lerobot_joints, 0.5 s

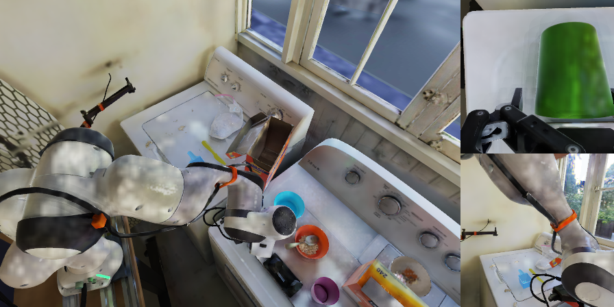R joints -32 23 13 -119 14 131 49, 525 -131 33, -8 30 -95, 98 21 -2, 88. Camera 350 -367 923, 24 53 -81, 91 -41 0
{"j1.pos": -31.9, "j2.pos": 23.5, "j3.pos": 12.9, "j4.pos": -118.7, "j5.pos": 13.6, "j6.pos": 130.7, "j7.pos": 48.5, "grip.pos": 100}

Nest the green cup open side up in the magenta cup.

{"j1.pos": -41.6, "j2.pos": 40.6, "j3.pos": 16.2, "j4.pos": -97.1, "j5.pos": 24.6, "j6.pos": 103.9, "j7.pos": 37.2, "grip.pos": 100}
